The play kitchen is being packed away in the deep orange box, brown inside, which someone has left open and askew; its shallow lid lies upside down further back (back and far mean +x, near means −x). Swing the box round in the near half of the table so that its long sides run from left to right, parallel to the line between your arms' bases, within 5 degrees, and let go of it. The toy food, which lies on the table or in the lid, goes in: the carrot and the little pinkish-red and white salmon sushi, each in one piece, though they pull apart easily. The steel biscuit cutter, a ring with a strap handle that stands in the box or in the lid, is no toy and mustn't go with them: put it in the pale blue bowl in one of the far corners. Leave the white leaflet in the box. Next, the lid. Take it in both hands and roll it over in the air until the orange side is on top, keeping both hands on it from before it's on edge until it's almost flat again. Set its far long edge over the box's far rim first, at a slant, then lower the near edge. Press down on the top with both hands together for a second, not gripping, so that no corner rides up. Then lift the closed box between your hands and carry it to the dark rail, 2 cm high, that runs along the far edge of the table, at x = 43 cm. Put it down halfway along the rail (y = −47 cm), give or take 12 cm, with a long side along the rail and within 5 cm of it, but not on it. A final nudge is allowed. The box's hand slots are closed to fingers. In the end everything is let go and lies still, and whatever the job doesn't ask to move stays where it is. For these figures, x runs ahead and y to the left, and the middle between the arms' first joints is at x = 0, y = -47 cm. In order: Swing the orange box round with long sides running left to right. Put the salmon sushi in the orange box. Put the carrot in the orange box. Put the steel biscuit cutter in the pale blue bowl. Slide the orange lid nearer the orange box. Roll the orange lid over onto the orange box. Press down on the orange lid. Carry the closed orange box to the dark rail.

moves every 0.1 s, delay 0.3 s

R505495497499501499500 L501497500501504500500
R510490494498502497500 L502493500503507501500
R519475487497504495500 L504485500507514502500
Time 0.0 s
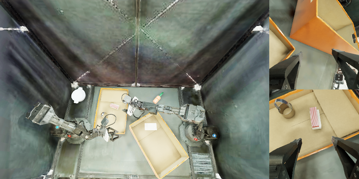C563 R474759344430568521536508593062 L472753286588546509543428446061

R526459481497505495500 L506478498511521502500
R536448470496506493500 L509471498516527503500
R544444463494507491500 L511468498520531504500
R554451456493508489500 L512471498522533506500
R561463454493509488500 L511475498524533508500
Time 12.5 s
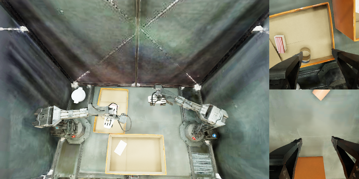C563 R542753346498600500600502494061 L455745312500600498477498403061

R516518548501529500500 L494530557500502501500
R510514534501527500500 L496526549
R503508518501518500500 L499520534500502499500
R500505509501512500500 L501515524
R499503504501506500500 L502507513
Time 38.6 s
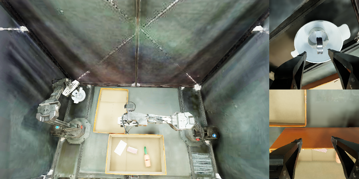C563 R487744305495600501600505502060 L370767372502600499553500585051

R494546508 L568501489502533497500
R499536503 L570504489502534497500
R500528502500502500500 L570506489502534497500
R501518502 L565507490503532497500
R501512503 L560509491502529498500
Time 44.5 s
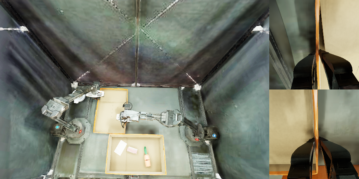C563 R481783317494600501600506495006 L417781364509600498600491496005

R501487501 L504490503
R500491500 L503494502
R500492500 L503495502
R500492500 L503496502
R500493500 L502496502
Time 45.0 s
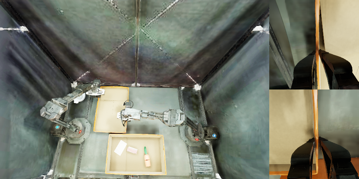C563 R483777318494600501600506495006 L419775365509600498600491496005

R500493500 L503496502
R500493500 L502496502
R500493500 L502496502
R499494499 L502496502
R499495499 L502496502
R499497499 L502497502
L503497503
L503497503
L503497503
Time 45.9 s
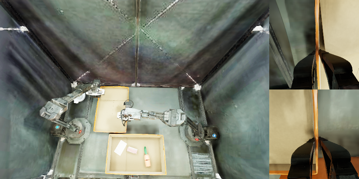C563 R483775318494600501600506495006 L419775365509600498600491496005

L502497502
L502497502
L502497502
L502497502
L502497502
L502498501
L502498502
L502498501
L502498501
L502498502
R505490501 L506488501
R510481501 L510478501
R520462503500498500494 L518460500501497500495
R528450504500497500494 L525448499501496500495
R535443505500496500494 L530440497501495500495
R539442505500495500494 L532439495501495499495
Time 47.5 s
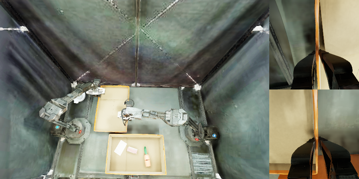C563 R485770319493600501600507496006 L421770366509600498600491497005

R539452505499494500495 L530449493501494499495
R537464505499494500495 L528460491501493500495
R539477506499491499495 L526470484500490500495
R540483506500488499495 L523475477500487500495
R540489510500484499495 L521481470500484500495
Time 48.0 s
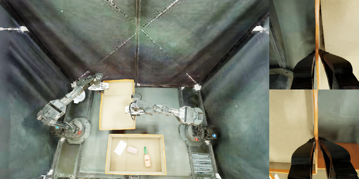C563 R501746322492600501600508504005 L434747364509600499599491505005

R539492512499482499495 L519486466500481500495
R536499518499481498495 L516491467501480500495
R531504520499480498495 L514497467500479500495
R526509524499478497495 L512502465500478500495
R523511528498477497495 L512504464500476500495
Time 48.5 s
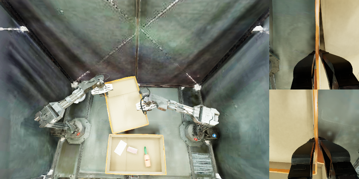C563 R519736328491600499596509527005 L444737353509600502596491528005

R519512531498475497495 L513505463499475501495
R515512532498475497495 L514505463499475501495
R510514532498476498495 L516507466499475501495
R506516534498476497495 L515509468499475501495
R502522538498476497495 L517515472499475502495
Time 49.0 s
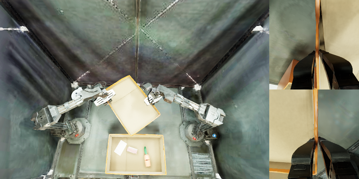C563 R531735341492600497579509560005 L451736337509600505579490561005

R499527541498475497495 L519522476499475502495
R496534542498476497495 L521530481499476503495
R494539541498477497495 L521534485499477503495
R492542536498481497495 L519537490500480503495
R492543532499484497495 L516538494500482503495
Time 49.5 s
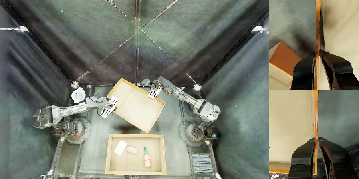C563 R533739357493600494550509586005 L461740323508599506549490586005

R492547527499486497495 L513542497500485503495
R492552525498487498495 L512546499500487503495
R492556522498489498495 L510550501499488503495
R493559520498490498495 L509553503499489503495
R494557517498492498495 L506552503500491503495
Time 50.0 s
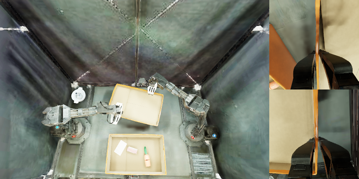C563 R531753372496600493524508597005 L471754319506600508523491597005

R494555513498493498495 L503549504500492503495
R496548507498496498495 L499541504500495502495
R497542504498498498495 L496535503500497502495
R499537500498500498495 L494529503499498502495
R500536497497500498495 L494526503499498502495
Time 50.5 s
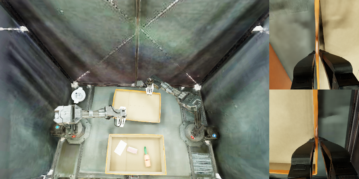C563 R528772380497600493510508599005 L477773319504600508510492599005

R501531496497501498495 L493521502499498503495
R502526496497501498495 L493516502499498503495
R502521496497501498529 L493511502500499502529
R502518495497501498529 L493508502500499502529
R502516495497501498521 L492507502499499502521
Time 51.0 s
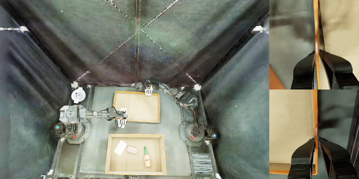C563 R527781381497600493508507599005 L477782319504600508509492599005

R503516494496501497500 L492506503499499503500
R503517494496501497500 L491506502500499503500
R503516495497501497500 L491506503500499503500
R502516495497501497500 L492506502
R502516494496501498500 L492506502
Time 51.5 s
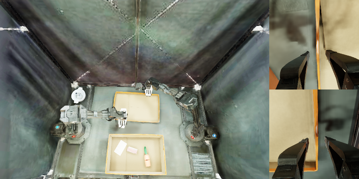C563 R527782382497600494508506599033 L478783319504600508508492599033

R502516494496501498500 L491506502500499503500
R502503494496501498500 L491496502500499503500
R503490495496501497500 L492486503499499503500
R502476493497504498500 L492466505499500498500
R500465493499507500500 L493449507499500493500
R500464484500513500512 L478453527497500486528
R500470474499517500512 L461466544496500483528
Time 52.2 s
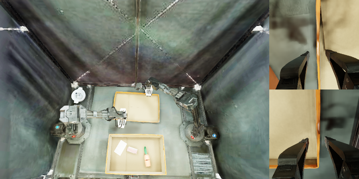C563 R528780380499600492508509599033 L476781319502600508508492599033

R504484466493528500523 L448485558496498482516
R507494463488538500518 L443497560496497483500
R512501467484543500510 L445505555495497484500
R513503471482544501500 L447507552495497484500
R517504475482545501500 L455516543494497484500
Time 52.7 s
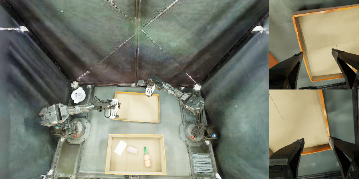C563 R530766373495599491536510593055 L464764334526596504510493599060

R520505476482546501500 L461523536494496484500
R522506477482546501500 L473532522494496486500
R524506478482546501500 L482536513494496488500
R527507480482546501500 L491534503494498491500
R530508482481546501500 L494530498494498493500
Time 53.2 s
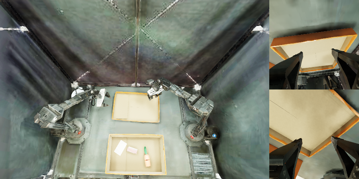C563 R537765361481595476585528544061 L445768355550587501509494599060

R531510485481546501500 L495524496495498496500
R531511486481546501500 L496518496496497498500
R528514488481546501500 L495513495496498499500
R524518489481546502500 L495509495497499500500
R520523491481546502500 L494508495497499501500
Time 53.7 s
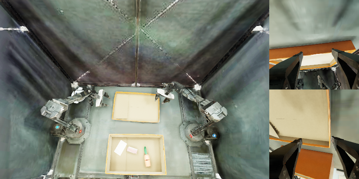C563 R550764353459588476590533471061 L443778358560580499507496600060

R516526492480546501500 L495507495497499501500
R512530494480545501500 L495507495497499501500
R509533494481543501500 L495507495
R505533495483537501500 L495507495
R503531496485532501500 L495507495
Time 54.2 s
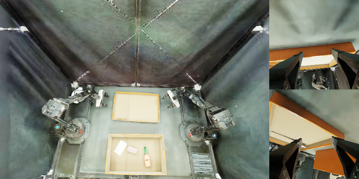C563 R559769349443582491546522414061 L443779359561579499507496600060

R503526495487523501500 L496505496
R502523493489516500500 L497503497
R501521491490511499500 L498501499
R500520491490508499500 L499501498
R500518490491504499500
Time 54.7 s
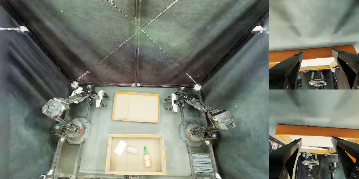C563 R560777350439579508499510400061 L442780358560580498506498600060

R501516490492502499500
R501516490492501498500
R501515490493501498500
R501515490493501498500
R501515490493500499500
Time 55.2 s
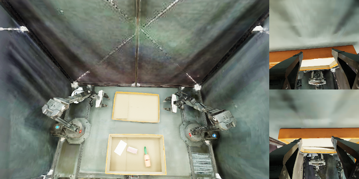C563 R560778350439579511491507401061 L442780358560580498506498600060

R501515490493500499500
R501515490493501499500
R501515491493501498500
R502515491493501498500
R501515490493500498500
